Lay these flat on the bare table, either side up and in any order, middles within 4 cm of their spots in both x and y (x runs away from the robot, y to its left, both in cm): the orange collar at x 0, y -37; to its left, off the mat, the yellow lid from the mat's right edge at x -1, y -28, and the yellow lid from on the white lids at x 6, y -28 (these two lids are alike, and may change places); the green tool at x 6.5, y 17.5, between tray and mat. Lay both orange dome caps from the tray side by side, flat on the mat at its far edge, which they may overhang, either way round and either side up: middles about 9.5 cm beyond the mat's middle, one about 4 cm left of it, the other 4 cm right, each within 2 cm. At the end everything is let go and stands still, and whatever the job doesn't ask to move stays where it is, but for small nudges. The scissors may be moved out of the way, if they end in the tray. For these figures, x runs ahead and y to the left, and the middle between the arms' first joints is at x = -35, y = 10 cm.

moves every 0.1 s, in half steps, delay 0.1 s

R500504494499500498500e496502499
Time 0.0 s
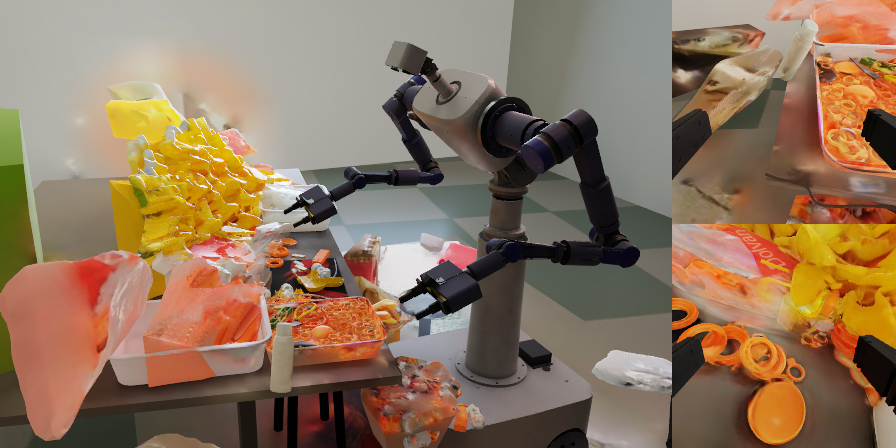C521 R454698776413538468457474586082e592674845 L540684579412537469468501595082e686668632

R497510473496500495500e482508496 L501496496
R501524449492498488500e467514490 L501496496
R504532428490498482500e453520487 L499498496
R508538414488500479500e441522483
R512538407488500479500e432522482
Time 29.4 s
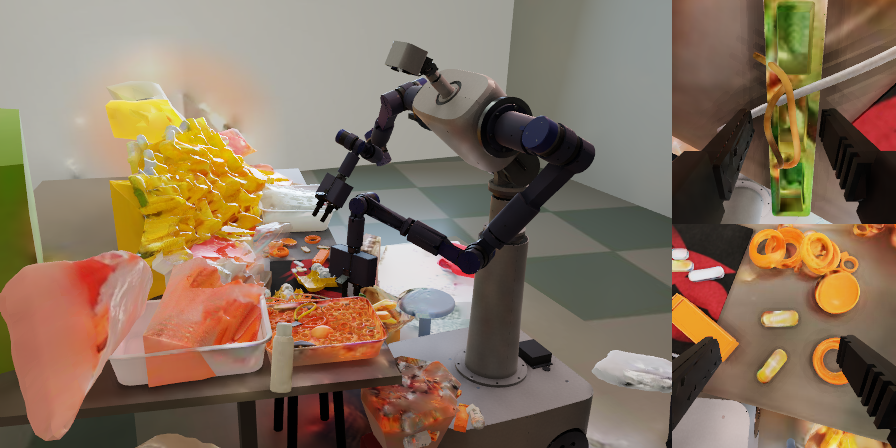C521 R480696772450583476457501590063e542662869 L507720660492599492427500569036e588676635

L493400492
L463416456497494503495
L437442423493488505495
L422472398493486505500
L415490390494486506500
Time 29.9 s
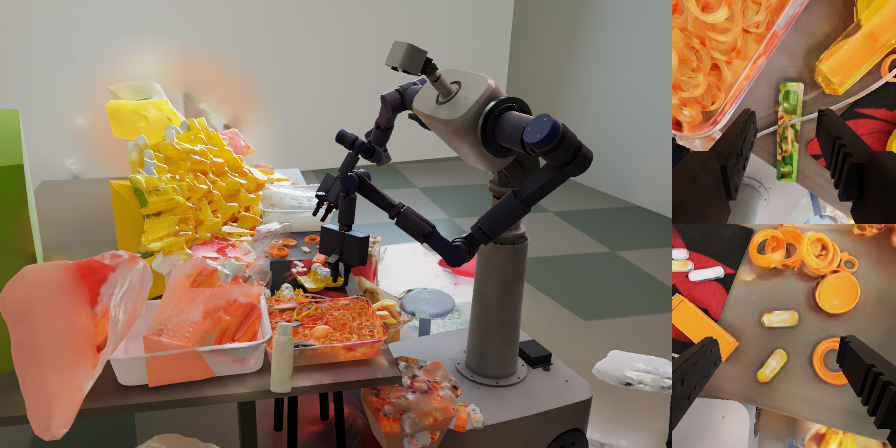C521 R480696772450583476457501590063e542662869 L498702649491599488424500564032e578670632

L414498384492484507500
L413498385492484507500
L416498390491486505500
L420496393493486505500
L439506411495490504500
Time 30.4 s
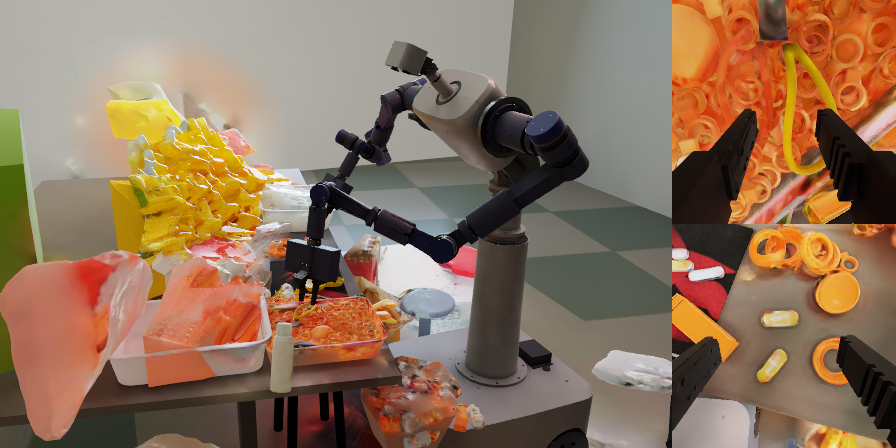C521 R480696772450583476457501590063e542662869 L476703620488597480415501553031e566662619

L458516428497494503500
L478522449
L486520460
L495512479
L498502494
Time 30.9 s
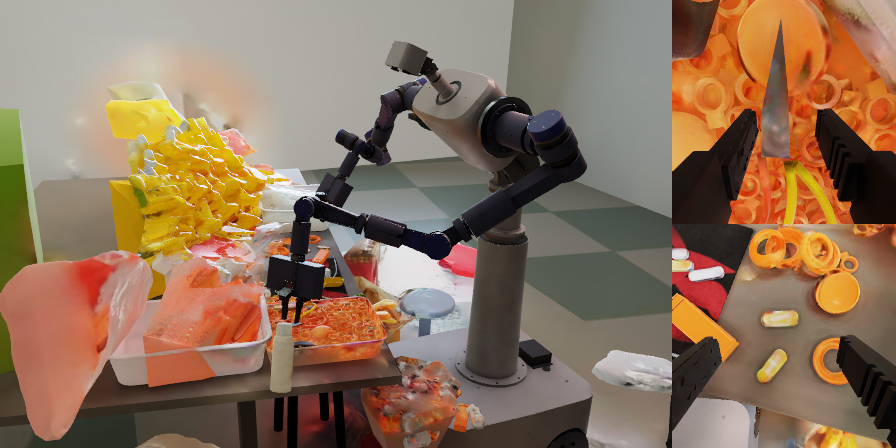C521 R480696772450583476457501590063e542662869 L468707605487597478413500550031e561657612

hold
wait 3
L508512504500504500500
L515524507500506500500
L515528505
L508526504
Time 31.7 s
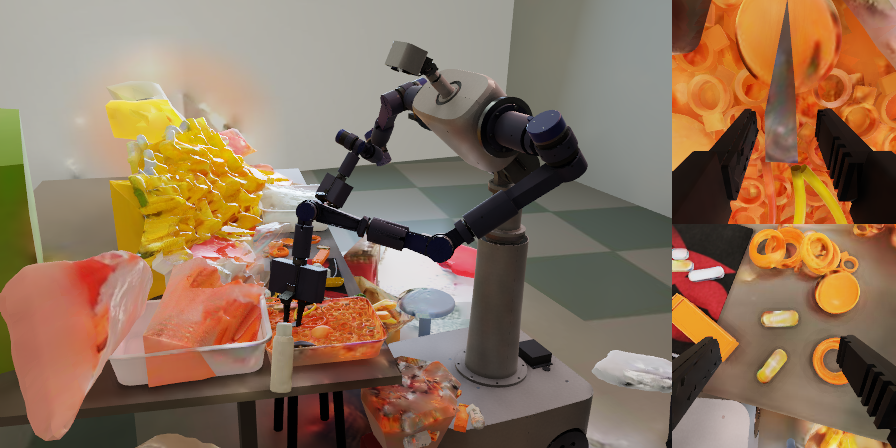C521 R480696772450583476457501590063e542662869 L469710605487597478415500552031e563659611

L503514501500500500476
L502504499500500500476
L502500499500500500488
L502502499500500500493
L500502500500500500493
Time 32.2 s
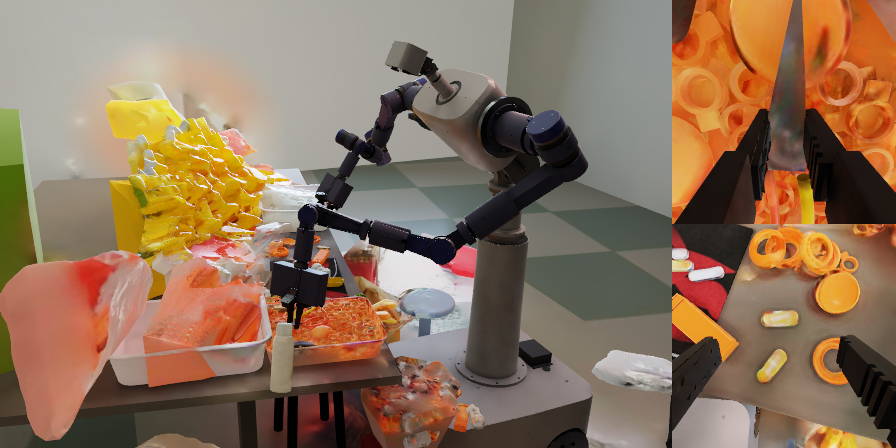C521 R480696772450583476457501590063e542662869 L469712605486597478415499552016e564660612

L500500500500500500492
hold
hold
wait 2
L503482501
L503462503
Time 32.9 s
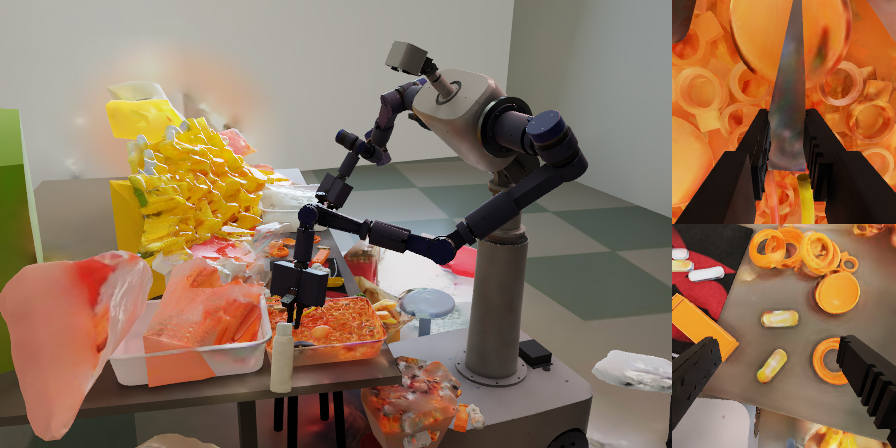C521 R480696772450583476457501590063e542662869 L470711605486597478415500552016e564660612

L505456509500504500490
L509454514500508500490
L519468525501534497490
L527482533504556494490
L534492537504562494490
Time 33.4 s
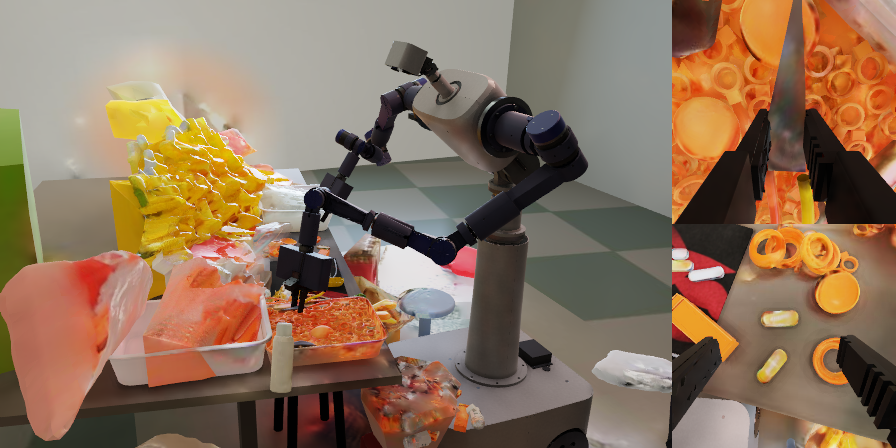C521 R480696772450583476457501590063e542662869 L473701610484597482426500567016e565661610

L536490540504566494490
L538496542504566494490
L537498540504564494490
L532518529502544495490
L524536519501522497490
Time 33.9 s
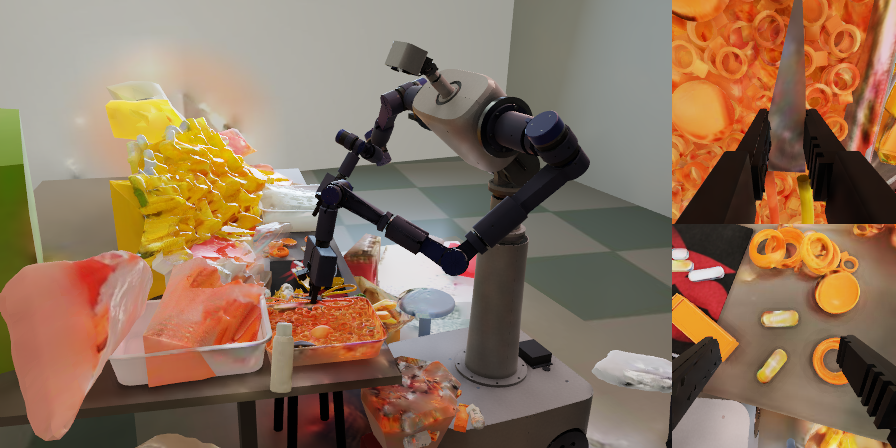C521 R480696772450583476457501590063e542662869 L482700620482598495476500597016e571666606

L514538510502510499490e522520509
L506530504e515514512
L503514501
hold
hold
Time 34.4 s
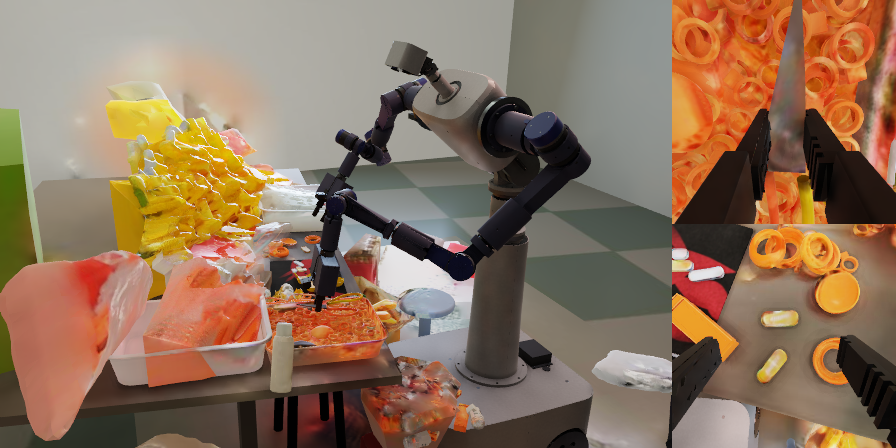C521 R480696772450583476457501590063e542662869 L484707622483598497483500599016e576669606

hold
L500500500500500500519
L500500500500500500519
L500500500500500500512
hold
